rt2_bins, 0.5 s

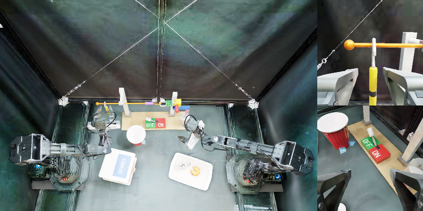R 188 -114 149, 40 71 -58, 86 -50 -1, 61. L 269 267 247, 100 5 3, 5 -100 1, 39. Camera -210 14 1242, 45 -1 -89, 1 -100 2

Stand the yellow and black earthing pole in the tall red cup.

0 128 128 128 129 129 127 19 128 128 127 128 128 128 97
